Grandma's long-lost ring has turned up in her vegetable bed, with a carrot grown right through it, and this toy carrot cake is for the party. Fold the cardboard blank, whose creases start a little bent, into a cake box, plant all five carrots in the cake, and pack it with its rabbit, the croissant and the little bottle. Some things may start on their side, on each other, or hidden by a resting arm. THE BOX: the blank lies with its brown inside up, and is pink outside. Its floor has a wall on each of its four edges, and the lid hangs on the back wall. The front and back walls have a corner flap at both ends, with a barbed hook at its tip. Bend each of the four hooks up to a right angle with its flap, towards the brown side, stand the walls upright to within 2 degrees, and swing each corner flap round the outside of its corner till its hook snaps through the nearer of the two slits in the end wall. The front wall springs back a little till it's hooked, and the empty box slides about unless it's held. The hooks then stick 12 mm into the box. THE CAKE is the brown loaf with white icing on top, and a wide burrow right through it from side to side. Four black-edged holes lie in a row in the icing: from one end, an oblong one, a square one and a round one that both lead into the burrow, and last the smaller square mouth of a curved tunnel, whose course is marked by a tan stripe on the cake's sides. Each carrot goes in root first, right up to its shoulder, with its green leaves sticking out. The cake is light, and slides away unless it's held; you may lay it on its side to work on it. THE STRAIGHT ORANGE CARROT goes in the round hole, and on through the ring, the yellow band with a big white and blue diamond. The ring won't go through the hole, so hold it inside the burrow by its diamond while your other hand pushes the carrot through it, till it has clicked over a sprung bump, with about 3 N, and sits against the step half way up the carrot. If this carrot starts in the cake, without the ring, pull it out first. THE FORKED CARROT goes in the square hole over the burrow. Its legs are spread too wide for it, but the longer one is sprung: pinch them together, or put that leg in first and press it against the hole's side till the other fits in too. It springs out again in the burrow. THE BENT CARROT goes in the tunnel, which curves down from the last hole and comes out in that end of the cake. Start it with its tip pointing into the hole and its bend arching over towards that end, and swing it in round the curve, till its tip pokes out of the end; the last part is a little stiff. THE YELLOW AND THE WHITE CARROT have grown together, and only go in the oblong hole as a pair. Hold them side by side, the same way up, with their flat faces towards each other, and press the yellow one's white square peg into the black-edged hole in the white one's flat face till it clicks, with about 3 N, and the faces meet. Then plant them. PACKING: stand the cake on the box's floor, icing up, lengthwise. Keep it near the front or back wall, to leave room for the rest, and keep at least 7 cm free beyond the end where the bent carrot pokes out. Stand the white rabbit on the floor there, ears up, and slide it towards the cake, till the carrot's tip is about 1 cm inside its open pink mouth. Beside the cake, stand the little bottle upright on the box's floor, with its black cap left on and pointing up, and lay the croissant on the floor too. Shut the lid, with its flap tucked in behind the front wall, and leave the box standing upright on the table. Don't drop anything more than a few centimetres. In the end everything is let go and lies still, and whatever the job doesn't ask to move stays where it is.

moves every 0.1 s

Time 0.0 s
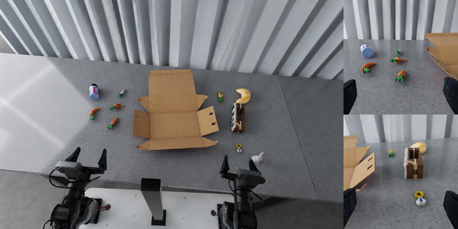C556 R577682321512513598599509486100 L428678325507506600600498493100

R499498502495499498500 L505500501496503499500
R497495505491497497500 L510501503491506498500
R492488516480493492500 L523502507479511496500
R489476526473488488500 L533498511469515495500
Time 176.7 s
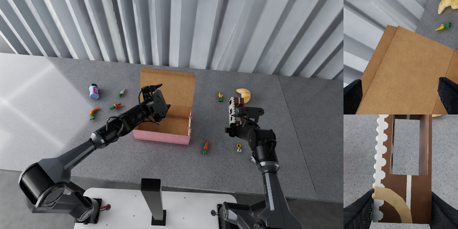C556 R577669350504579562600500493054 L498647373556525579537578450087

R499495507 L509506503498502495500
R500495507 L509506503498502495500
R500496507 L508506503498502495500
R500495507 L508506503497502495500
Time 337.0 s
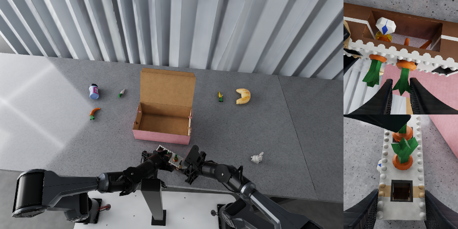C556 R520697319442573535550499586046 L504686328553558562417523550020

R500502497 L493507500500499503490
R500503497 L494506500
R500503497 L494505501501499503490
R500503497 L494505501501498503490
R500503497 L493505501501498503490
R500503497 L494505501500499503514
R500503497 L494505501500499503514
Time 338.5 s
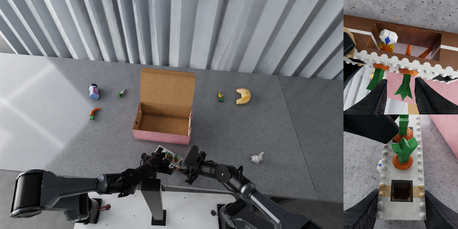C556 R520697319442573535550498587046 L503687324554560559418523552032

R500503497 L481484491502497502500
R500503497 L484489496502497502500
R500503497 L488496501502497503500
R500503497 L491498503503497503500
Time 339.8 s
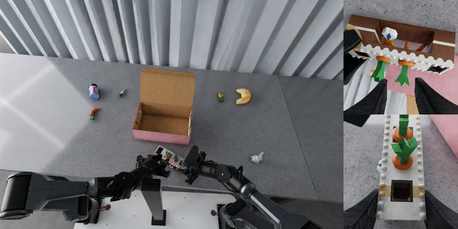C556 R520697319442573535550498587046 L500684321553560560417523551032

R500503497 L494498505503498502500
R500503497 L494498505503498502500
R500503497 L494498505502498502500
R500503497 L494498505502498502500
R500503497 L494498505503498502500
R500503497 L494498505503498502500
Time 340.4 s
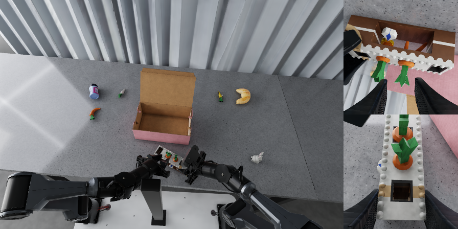C556 R520697319442573535550498587046 L500684321553560560417523551032

R500503497 L494497505502498502500
R500503497 L494498505502498502500
R500503497 L494498505503498502500
R500503497 L494497505503497501500
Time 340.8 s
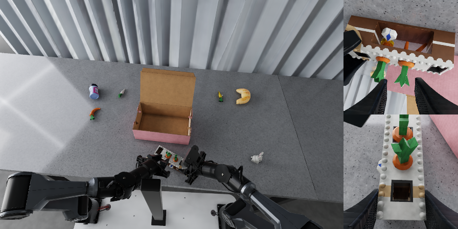C556 R520697319442573535550498587046 L500684321553560560417523551032

R500503497 L494497505502497501500
R500503497 L494498505502498502500
R500503497 L494498505503498502500
R500503497 L494498505503498502500
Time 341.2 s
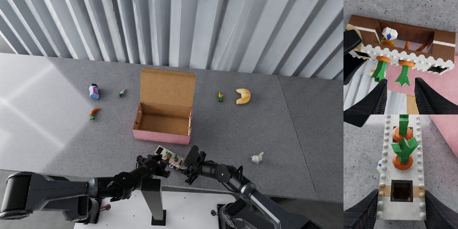C556 R520697319442573535550498587046 L500684321553560560417523551032

R499496497498495499490 L492487503502498502500
R498488496498491497490 L490476500503498502500
R495481496499480497490 L488463502503497501500
R491475498500470498490 L488454505503496499500
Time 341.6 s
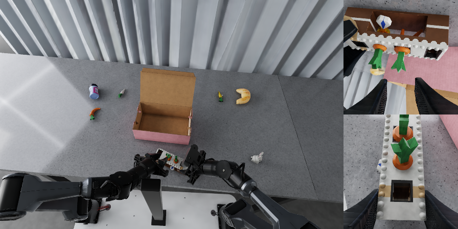C556 R521696317441577525539500592046 L498677321553560561416523550032

R489483501502469502490 L479445517504492493500
R487491504503473506490 L471440528505488488500
R488492505503483507490 L463440534505484484512
R489490504502491507490 L459443535505483483512
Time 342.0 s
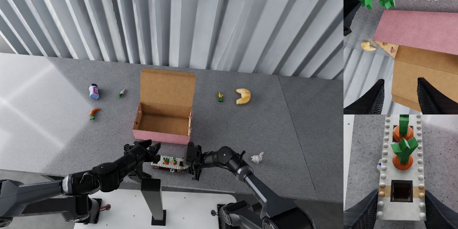C556 R520697318437577511515498599046 L489659328552550569414534539040

R490488500501495506490 L460458534500480484506
R491488499500497505490 L462471534495479484500
R491487499500498505490 L467491536488475483500
R491487499500498505490 L470504538482473481500
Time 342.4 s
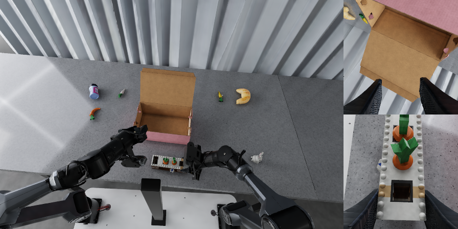C556 R519697319436576510513497599046 L476652340540548578415552512043

R492488499499498505490 L473516539478471479500
R492488499499498505490 L476525540476470477500
R491487499499498505490 L476527540476469475500
R491487499500498504490 L475526539477468474500
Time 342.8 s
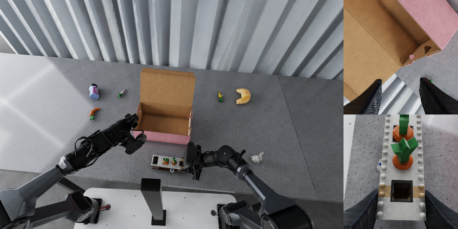C556 R519697319436576510513498599046 L465661352525563574433566466043

R491487499500498504490 L473523539480467472500
R491487499500498505490 L471522538482466471500
R491487499500499505490 L468521537484465470500
R491487499500498504490 L467518537486464469500
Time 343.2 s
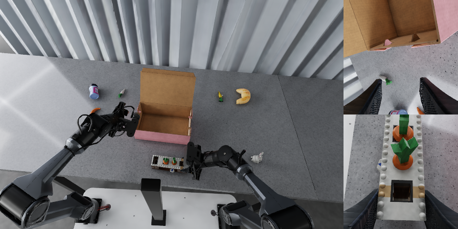C556 R519697319436576510513498599046 L453672363515575565473566430043

R491487499500498504490 L464516536489464468500
R491487499500499505490 L462515536491463468500
R492487500500499505490 L458514536494462468500
R492487499500498504490 L456512536496461468500
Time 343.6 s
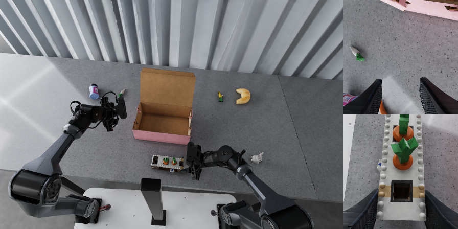C556 R519697319436576510513498599046 L439681372511581558525554419043

R491487499500498504490 L452511534498461468500
R491487499500498505490 L448510532499460468500
R491487499500498505490 L444509530501459469500
R491487499500498504490 L441509528502458469500
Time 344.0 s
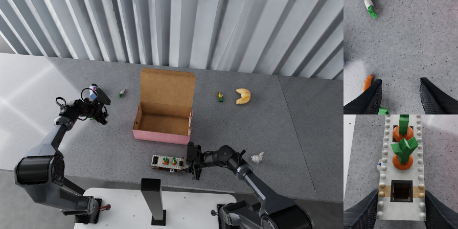C556 R519697319436576510513498599046 L422690380510583555572532439043

R491487499500498504490 L443506524503461472500
R491487499500499505490 L445504520505464475500
R492487499500499505490 L461498515506474482500
R492487499500499504490 L477492512506483488500
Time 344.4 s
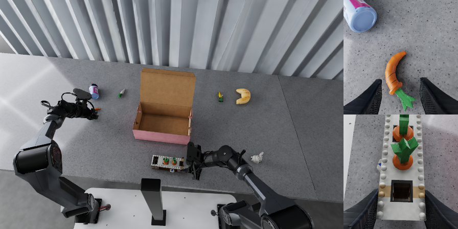C556 R519697319436576510513498599046 L406696384508582557594513468043

R491487499500498504490 L491487510506491493500
R491487499500499505490 L497485509506495496500
R491487499500498505490 L498485508506496497500
R491487499500498504490 L498485508506497498500
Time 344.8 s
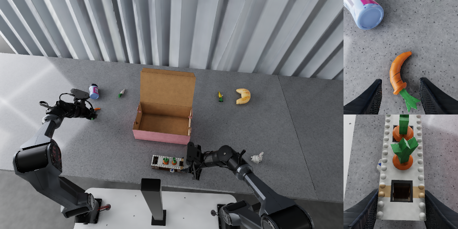C556 R519697319436576510513498599046 L405696385508581557595510471043

R491487499500499504490 L498485508505497498500
R491487499500499505490 L499485508505497498500
R492487500500499505490 L499485507505497498500
R492487500500499504490 L499486506505497498500
R491487499500498504490 L499486506505498498500
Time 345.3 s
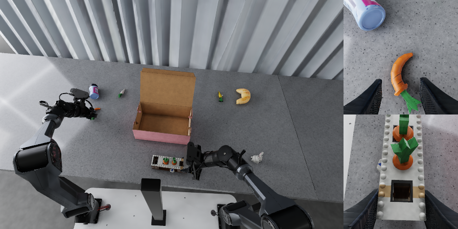C556 R519697319436576510513498599046 L405696385508581558596510472043

R491487499500498505490 L499486506505498498500
R491487499500498505490 L499486506505498498500
R491487499500499504490 L500486506505498498500
R491487499500499504490 L500486506505498498500
R491487499500499505490 L500486506505498498500
R492487500500499505490 L500486506505498498500
R492487500500499504490 L500486506505498498500
R491487499500498504490 L499487505505498499500
R491487499500498505490 L499489504504498499500
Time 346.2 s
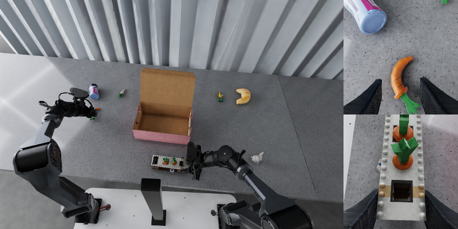C556 R519697319436576510513498599046 L405695386509580559596509473043

R492487500500498505490 L499491503503499500500
R491487499500498504490 L499492502
R491487499500499504490 L499492501
R491487499500499505490 L499493501
R492487500500499505490 L499493501
R492487500500499504490 L499493501
R491487499500499504490 L499493501
R491487499500499505490 L499493501
R492487500500499505490 L499494501
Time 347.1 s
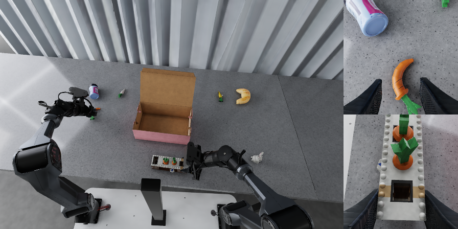C556 R519697319436576510513498599046 L405694386509579560596509474043

R492487500500499504490 L499496501
R491487499500498504490 L499497501
R491487499500499505490 L500499500
R491487500500498505490
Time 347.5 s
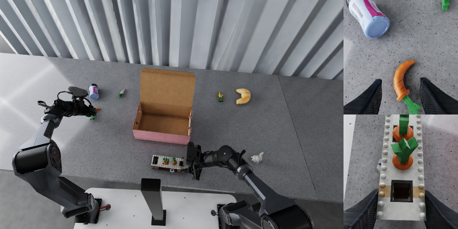C556 R519697319436576510513498599046 L405693387508579561596510474043

R491487500500499504490
R491487499500499504490
R491487499500499505490
R492487500500499505490
R492487500500499504490
R491487499500498504490
R491487499500498505490
R489484500500498506490
R487481500500498507490
R485478499500497508490
R483475500500497509490
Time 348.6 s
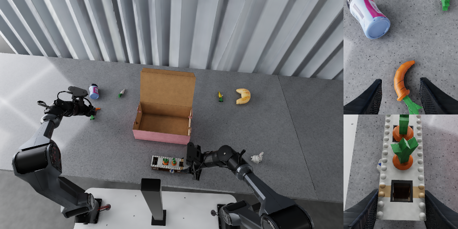C556 R519696318435576508511499599046 L405693387508579561596510474043

R484475501500498508490
R486477502501499508490
R488481501500499507490
R489482501500499506490
R492487501500500505490
R495492501500501503490
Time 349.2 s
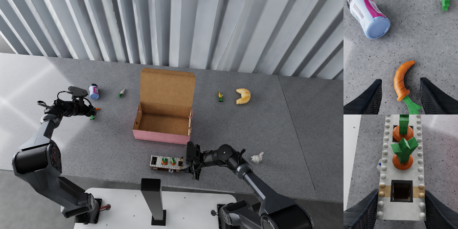C556 R518696318435575508510499599046 L405693387508579561596510474043

R496492501
R495491502500501503490
R494489502501501504490
R493487503501501505490
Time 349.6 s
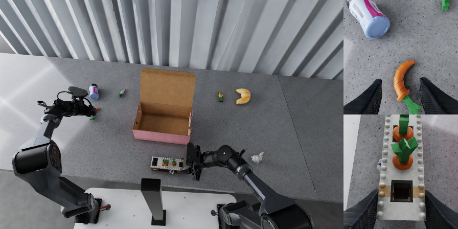C556 R519697318436576508510499599046 L405693387508579561596510474043

R493487503501501505490
R493487503501501505490
R493487503501501505490
R493487503501501505490
R493487503501501505490
R493487503501501505490
R493487503501501505490
R493488503500501504490
R494489502501501503490
R495491502
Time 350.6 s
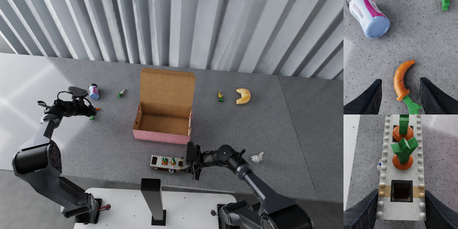C556 R518696318435575508511499599046 L405693387508579561596510474043

R496492501
R496492501
R496492501
R496492501
R496492501
R496494500
